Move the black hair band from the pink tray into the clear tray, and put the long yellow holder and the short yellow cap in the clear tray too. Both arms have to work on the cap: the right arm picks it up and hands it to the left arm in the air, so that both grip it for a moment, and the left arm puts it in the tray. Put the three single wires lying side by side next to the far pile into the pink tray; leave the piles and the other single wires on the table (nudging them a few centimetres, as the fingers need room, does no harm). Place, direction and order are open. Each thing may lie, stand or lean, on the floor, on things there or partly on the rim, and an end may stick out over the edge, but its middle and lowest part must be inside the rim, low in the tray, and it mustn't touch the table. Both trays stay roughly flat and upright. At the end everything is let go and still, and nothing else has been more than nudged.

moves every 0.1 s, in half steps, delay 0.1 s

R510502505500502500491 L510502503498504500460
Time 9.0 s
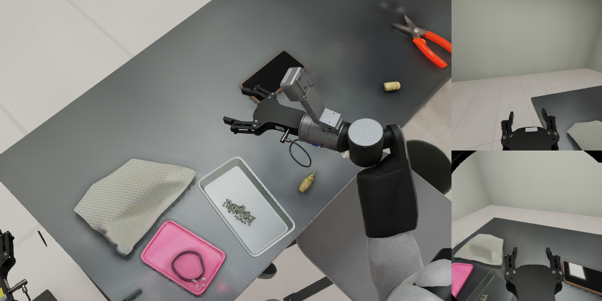C564 R505703373414527544546503589071e585730281 L394699301443525579581500558070e477728200

R520506507498506498491 L520502505494508498460
R537512514496512498494 L540504508488516495464
R551514519496516498500 L551502511486520497483
R559516521494516496500 L555500511486522497493
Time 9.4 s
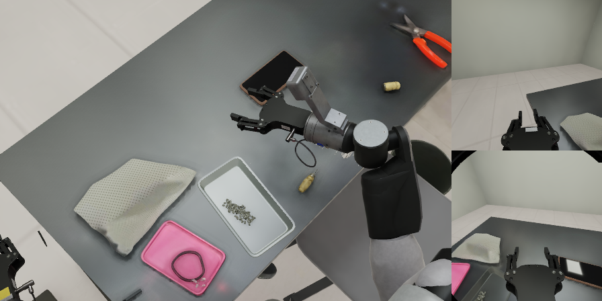C564 R511705376418528549552504585062e586730279 L401701302452532582586502550023e474727198

R559516521494516496500 L557502511484522497500
R559514521496518496500 L557502511484522497500
R559516521496518496500 L557502513486524497500
R559516519496516496500e521496485 L555502513486522497500
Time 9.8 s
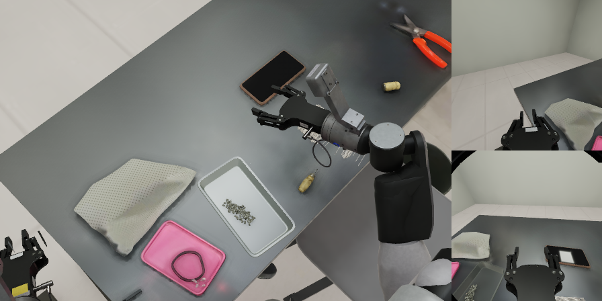C564 R522708379424532556561505579062e588730277 L412702304465541584593503537022e467725195

R559516521496516496500e521496487 L555502511484522497500
R559518519494516496500 L554504509482522497500e389422442
R559516519494518496500 L552508505478522499500e396416454
R559516521496518496500 L550510507480522501500e415422475
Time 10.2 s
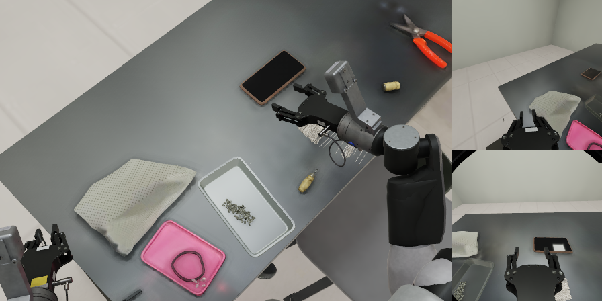C564 R533711383432536563570506572062e590730275 L424703307481551584598501521022e452716189

R559516521496516496500 L548506509482522501500
R561518521494518498500 L548506509482522499500
R561518521494518496500 L550506509484522499500
R559518519494516496500e512496497 L544514504482522503500
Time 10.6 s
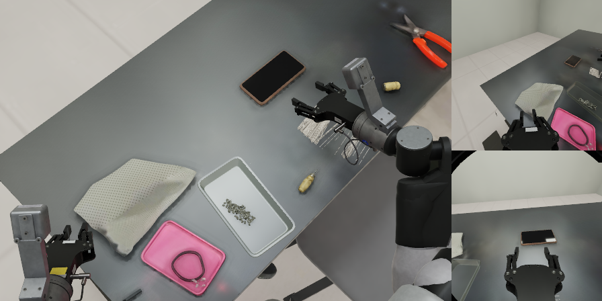C564 R545714388441540570578506563062e591730274 L436704309496561579600500504022e439702187

R559518521496516496500 L544522502480524507500e451424509
R561518521496518496500 L538526498477526513500e453418513
R559518521494518496500 L536528496477526515500
R559518521494518498500 L534530496475526515500
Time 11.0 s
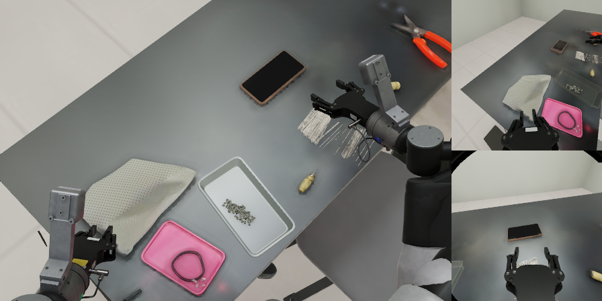C564 R556718392450544575585505553062e592729273 L446709309507572569599504486022e430688189

R559514521496516498500 L536532498475526515500e470420536
R559514521496516496500 L536530498477526515500
R561516521494518496500 L538528498479526515500
R559514521494518498500 L540530498477526513500
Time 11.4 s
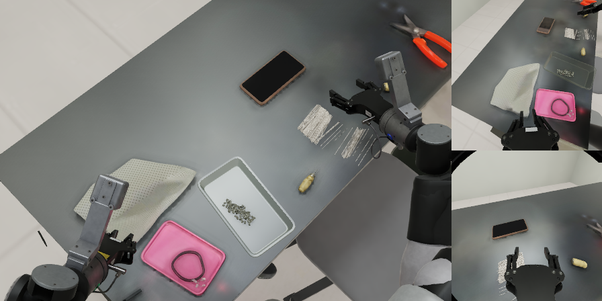C564 R568721396461548579590505542062e593729274 L455716308512583554594509466022e426674197

R559514523496516498500 L540530498475528515500e495428562
R559514523496516496500 L538528500477528515500e500426566
R559514521496518496500 L538528500479528515500
R557514521496518498500 L536530498477526515500
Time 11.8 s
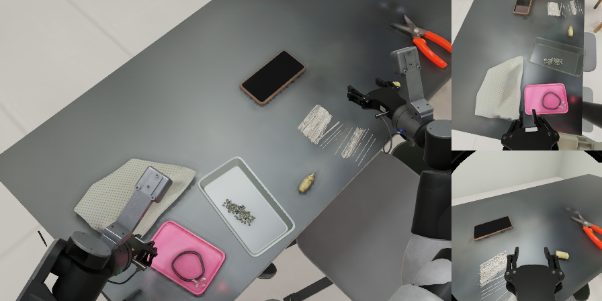C564 R581724401473552581595503530062e593729277 L464723308513593535582510444022e425660211

R557514521496516498500 L540530498477526513500
R557514521496516496500e509496517 L538528500477526513500e532424578
R553512519496516496500 L534526500479524513500e538422574
R535510512496510498500 L516516501487516513500
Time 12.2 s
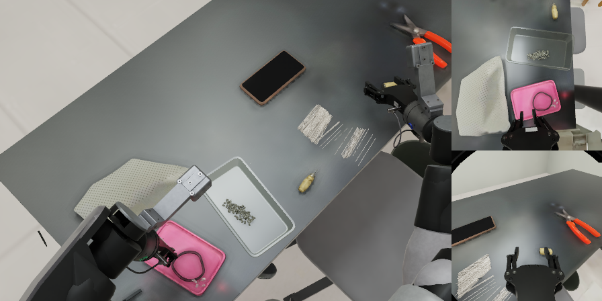C564 R592728405484554582598501519062e593729280 L473729307510598517570505429022e430649224

R530506510498508500500 L516514501489514509500
R530506510498508500500 L518516501490514505500e532458540
R528506510498508498500 L516514501490512505500e534456538
R522504509498506498500 L506510500492508508500
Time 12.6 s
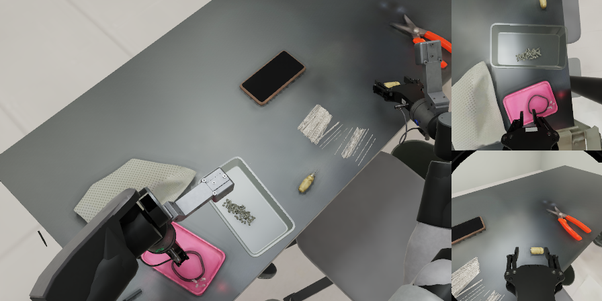C564 R598729406489556582599501513062e594728282 L477733307507599509563503422022e436642233

R516504507 L508508500494508506500
R512502505498504500500 L506504500498506504500
R512502503 L506504500498504502500e523470515
R512502505500504500500 L506506500496504502500e527466519
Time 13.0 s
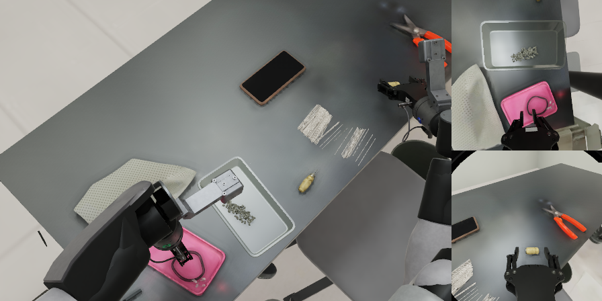C564 R600730407491557582599500511062e594728283 L479734306506600505560500420022e440638237

R514504505e490502507 L500506502496506506500
R514504505500504500500 L506506500494506504500
R508502502 L504504500496504504500
hold
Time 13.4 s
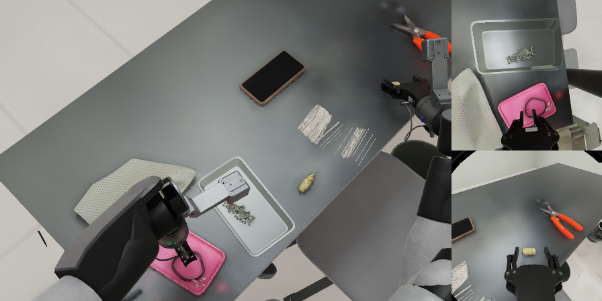C564 R602730408492557582600500509062e593728284 L480735306503600502557500418022e443634240

hold
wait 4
R498508504 L496510500
R496514506500496500500 L494518500498500502500
R489528509498492500500 L494532498498500504500
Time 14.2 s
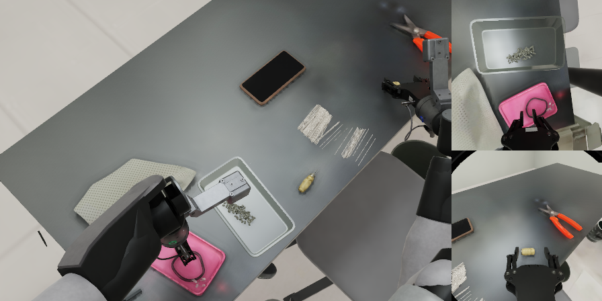C564 R602731409492557582600500509062e593728284 L479736306502600501557500418022e444635241

R489538513498488500500 L496538498498500504500
R489540513500490500492 L498530496
R493538510500492498492 L500518498e508502508
R494526504498496500494 L502512500498500500489e508496506
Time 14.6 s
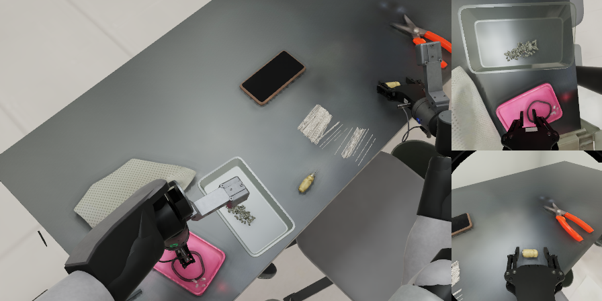C564 R601738411487556582599500516056e594728284 L478742306500600500557500418022e444637243

R496518502 L500508500500500500489
R496506502500498500460 L502506500500500498482
R496502502500498500460 L504506498500500498488
R496500500500500500460 L502504498500500498494
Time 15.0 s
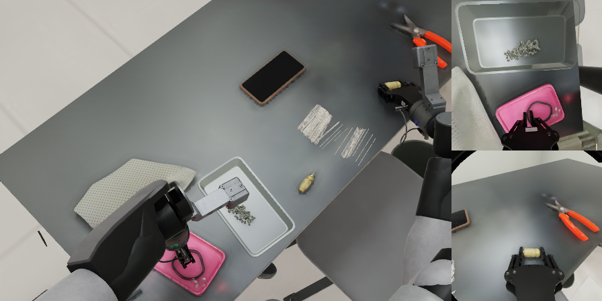C564 R601740412487557581599500516040e594728284 L478743307500600500557501418007e445637243

R496500500500500500461 L502502498500500498494
R496488500500498500461 L504486498500500498494
R494474498500498500461 L506468500500500496494
R486446497 L519446511509500486494
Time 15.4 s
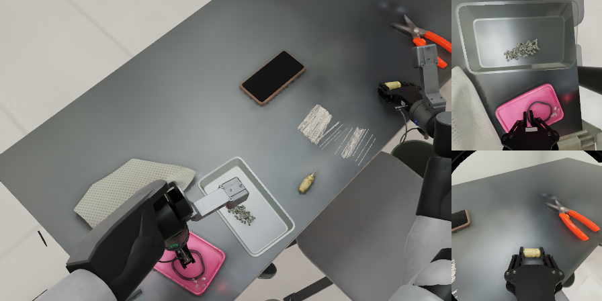C564 R601739411487558581599500516040e594728285 L478740306500600500557500418006e444636242

R478428495 L529436520515500479494
R476434499 L527448517513500481494
R478452499 L521464513511500485494
R486476499 L514484507507502490494
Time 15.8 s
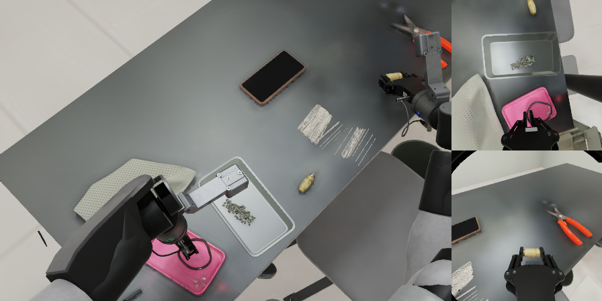C564 R598729410487558581599500516040e595727287 L482731310511599508557500418006e442633238

R492488500 L506494502
R496496500e492502504 L504498498
R496496500 L504500498
R496496502
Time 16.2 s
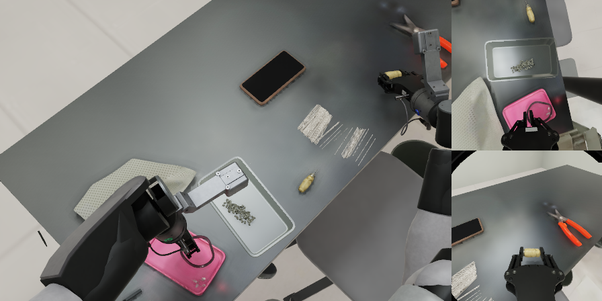C564 R597727410487558581599500516040e595727287 L483730310514599510557501418006e441634236

R498496500
hold
hold
R498496500
R498496500
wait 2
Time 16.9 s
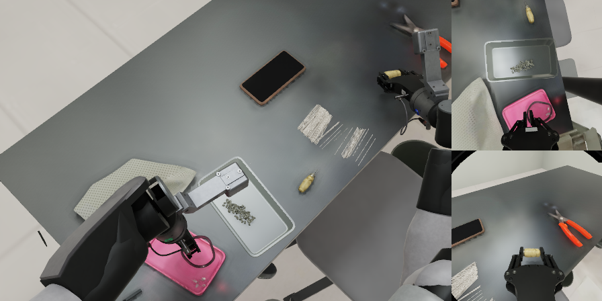C564 R596727410486557581599500517040e594728287 L483730310514598510557500418006e441634236

hold
R492498496502498500490 L510500505500498498494
R482496491504496498490 L517500511502498496494
R465494482506490498490 L533502522504498494494
R453492475508486496490 L545502526506498492494
R447492471510484497490 L553504529506500492494
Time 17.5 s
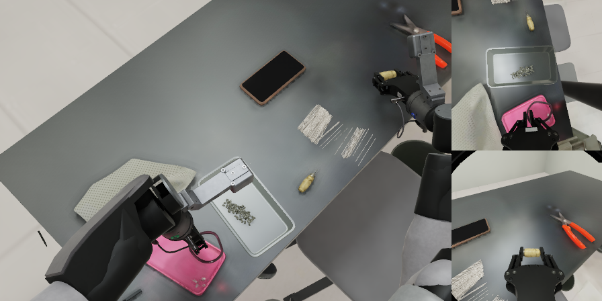C564 R592725408483554582598498521040e593728284 L488730313518598513558500418006e441636238

R446494469510484497490 L552504531506498492494
R448494469510484497490 L552504531507498490494
R448494469510484499490 L552504531507498490494
R448494469510486499490 L552504531507498490494
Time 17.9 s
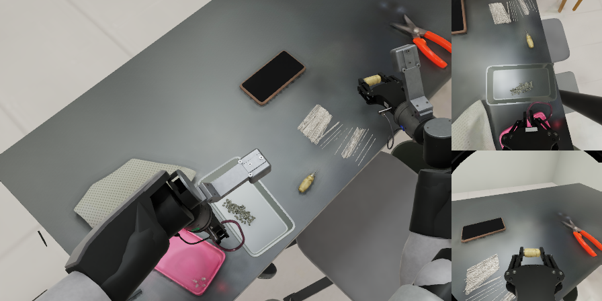C564 R580722402474547585594493533040e592729275 L500731320525595518559500419006e443642243

R446494469510486497490 L554504531507500490494
R445492471510484497490 L551512529504500492494
R449494471510484497490 L549520527504498494494
R448494469510484497490 L539532522
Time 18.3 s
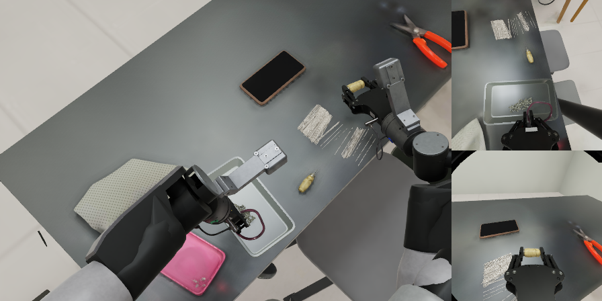C564 R569720396466540585590488542040e591730268 L510733326530593522560500420006e446647247

R446494469508484496490 L531538516
R446492469508484496490 L516534509
R448492469510486497490e522490467 L506526504
R448494469510486499490e528488467 L500514502500500502514
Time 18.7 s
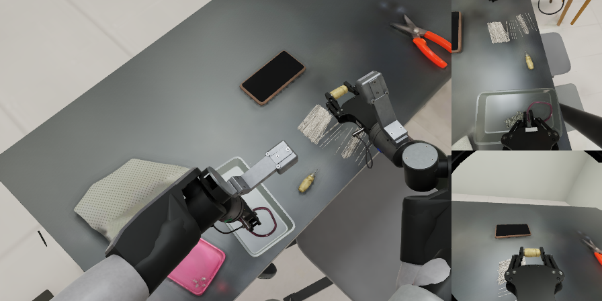C564 R559717391458534584585483550040e591729262 L514738328531592523560500420006e448652251

R448496467510484497490 L498506502500500502514e498516500
R450494469510484497490 L498502502500500502511e498514500
R449494471508484496490
R447494471510484497490e535484486 L496480500
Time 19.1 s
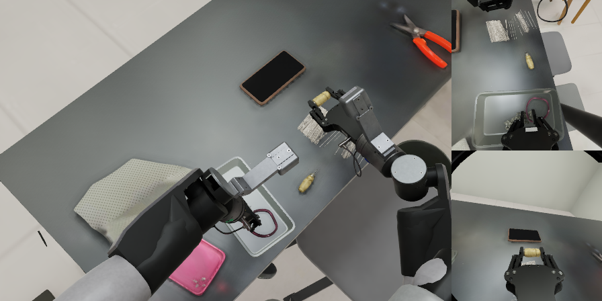C564 R548715385449529581579477557040e596727258 L515739328530593523560500420019e448653250

R445492471510484497490e543482486 L494462500
R453500471508486494490 L480442503502498494521
R459496478508488496490 L466436502503496490521
R463498482506490498490 L458436504503492490513
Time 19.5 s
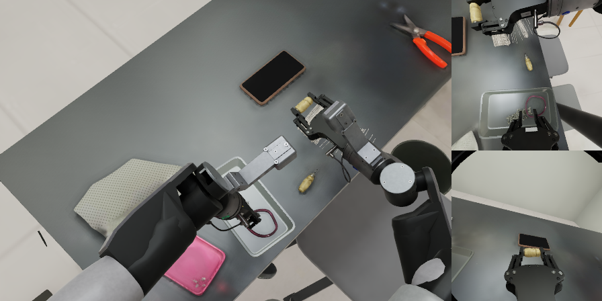C564 R540713380443525578573471562040e600724256 L513731327533592523560498420032e446650248

R463496484506490498490e532488506 L456440504503492490500
R465496484506490498490e540486510 L450444501505492488500
R463498482506490496490 L444446503505492486500
R477500487504494498490 L462464502503494490500
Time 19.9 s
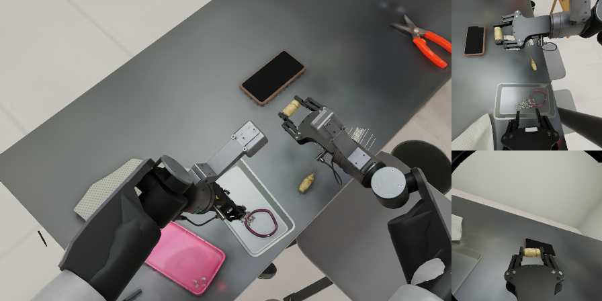C564 R532712377438522575568467565040e605723257 L503718327541587526564493423039e439646240

R469496484506492498490 L461464514505492488500
R457494482508488496490e521492513 L457456520505490482500
R465496484506490498490e523492515 L457466520503490488500
R463498482506490498490 L466478528503490486500
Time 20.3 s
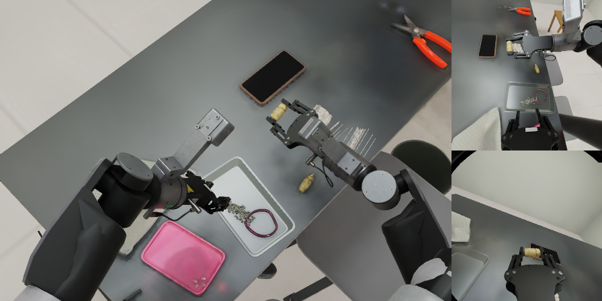C564 R526711374434519573564463567040e607722258 L496712329547583530567489426039e436645235

R453496477508486496490 L472478543505488478500
R443494475510484497490 L463478550505486476500
R445492477510484499490 L463480550505486476500
R445494477510486499490 L465480552505486476500e500540508
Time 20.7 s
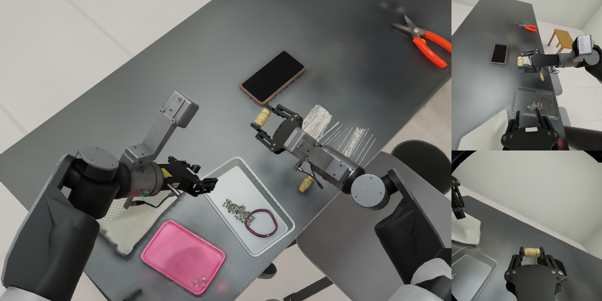C564 R516709369427515567556457571040e608722262 L489706339557573538570480432039e435650234

R445494477510486497490 L469482550503486474500e503542512
R443492475510484497490 L471480551503486474500
R443492475510484497490 L469480548505488476500
R443492475510484499490 L476484539503490482500
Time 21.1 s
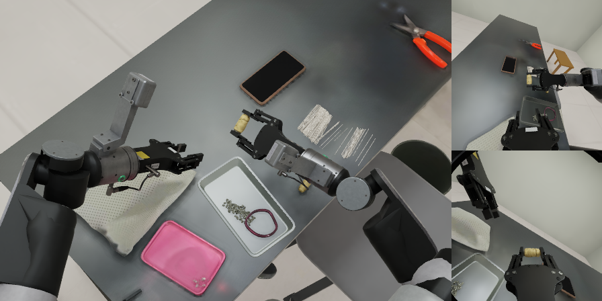C564 R506708365422513561548450572040e608723266 L484702347565562545572471437039e435655236

R443492477510484499490 L483492527501492488500
R445494477510486497490 L495496514500496494500
R449494479510486497490 L500500506
R465494486506490498490
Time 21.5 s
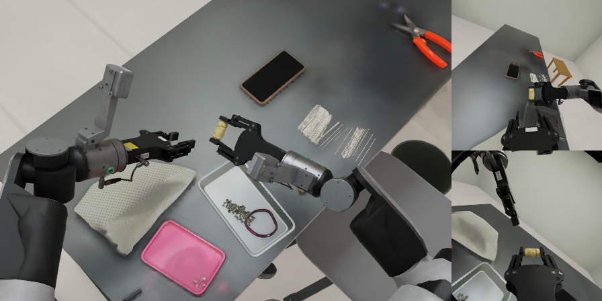C564 R495706360416510553540444573040e607724272 L481701351567557548572466440039e437657238

R473496488506492498490
R475498489506494498490
R475498489504494500490
R478498493502494500490
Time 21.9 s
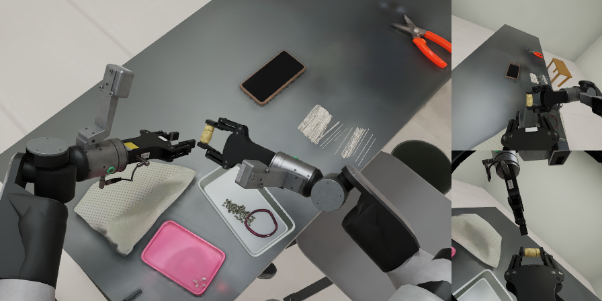C564 R489705358413508549535441572040e606724276 L481701352567557548572466440039e437657238

R484498495502496498490
R490500495
R490500495502496500490
R488498493
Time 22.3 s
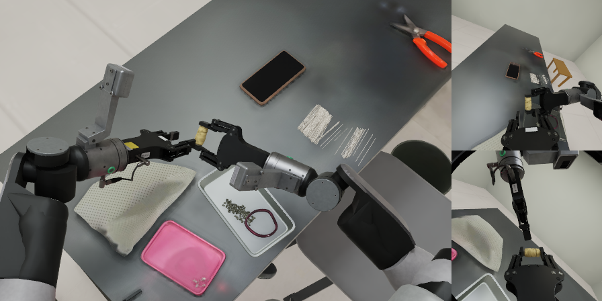C564 R487705357412508547533439572040e605725278 L481701352567557548572466440039e437657238

R486500495502496500490
R486500495
R492502498
R496502498
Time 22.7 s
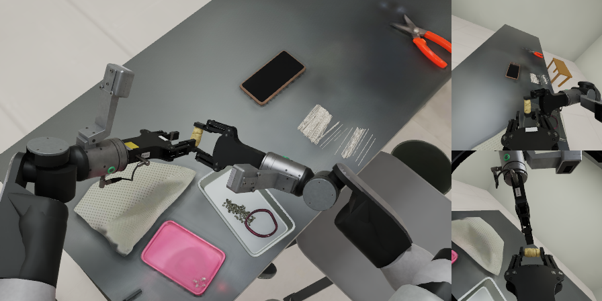C564 R485704356411508545531438572040e604725279 L481701352567557548572466440039e437657238

hold
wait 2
L510508507
L519516511
L524518509
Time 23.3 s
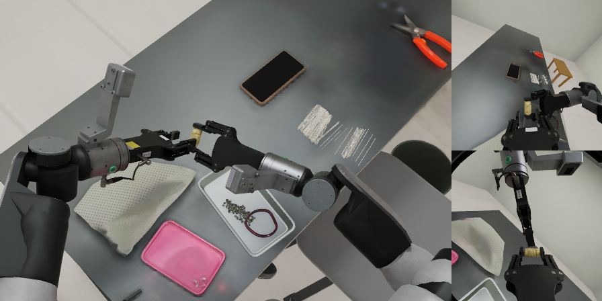C564 R484704356411508545531438572040e604725279 L483702353567557548572466440039e437658239

L514512507
L510508507502500500492
L510508507502500500492
L514508507500502500495
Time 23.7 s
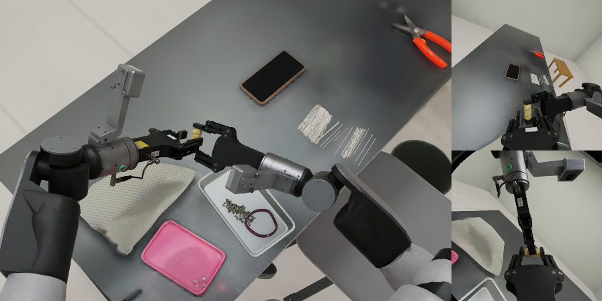C564 R484704356411508545531439572040e604725279 L485705354567556549572466440032e439660241

L514508507
L510510507
L508512504
L504508502500500500468
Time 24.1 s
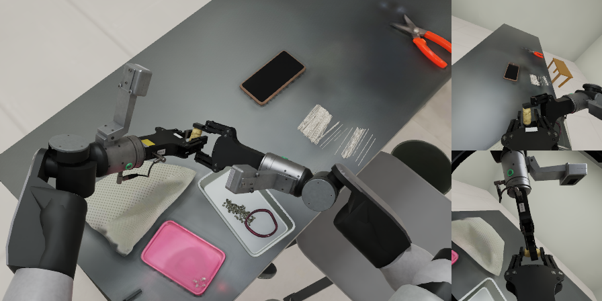C564 R484704356411508545531439572040e604725279 L487705356567556548572466439032e440660242

L500504500500500500468
L502502498500500500480
L502500498500500500480
L502500498500502500480
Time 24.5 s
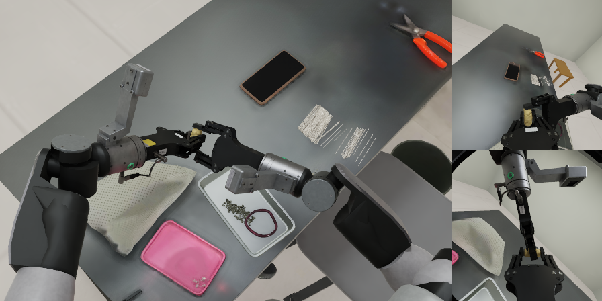C564 R484705356411508545531439572040e604725279 L487706356567556549572466440020e440661243

hold
hold
hold
hold
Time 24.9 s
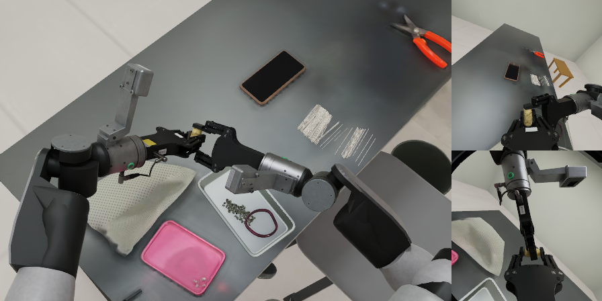C564 R484705356411508545531439572040e604725279 L487706356567556549572466440020e440661243

hold
hold
R502500502502500500521
R502500502502500500521
R502502502500500498518
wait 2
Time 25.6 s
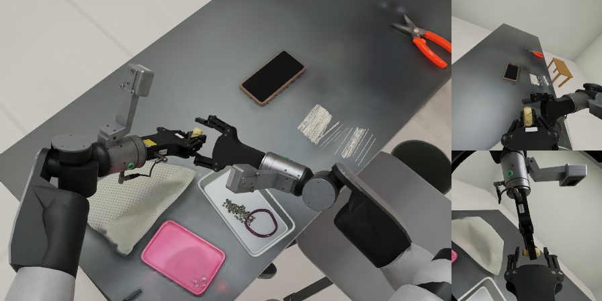C564 R485705356411508546531438572059e604725279 L488706356567556548572466439020e440661243

R498498496
R498498496
R498498496
hold
R506498492
R517498489
R533500482
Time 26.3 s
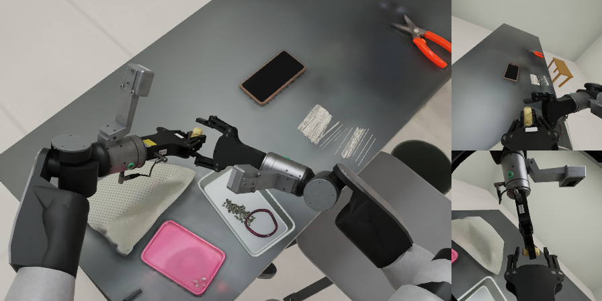C564 R486704355411508545531438572059e606724278 L488706356567556548572466439020e440661243

R543502478500498496500
R551510487497492486471 L502508494500500502490
R552514499495488478471 L505518490502502506490
R553514513496486472481 L509532478503506512490
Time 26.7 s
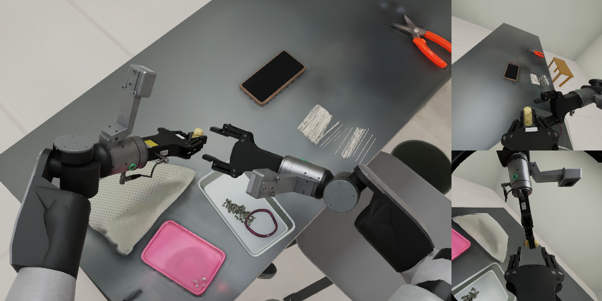C564 R494705353410514541524438574041e612720276 L488707355567557548572467439020e440661242

R551514517496484468500 L512542473505508516490
R553514521498484468500 L518546469505510516490
R553516521498484468500 L518546469505510516490
R553518523496486466500 L524546471507510518490
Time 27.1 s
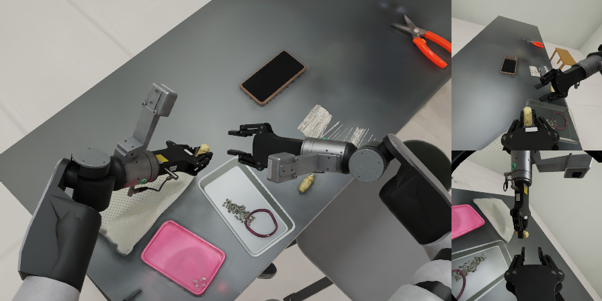C564 R504709355411535529501438579031e620714286 L491716350562563546572478434020e438661240

R551516523496486466500 L527544473509512519490
R551514521496484468500 L531544474509512519490
R551514521496484468500 L529544476509512519490e496520492
R549516517496484468500 L533544478505510516490e500524498
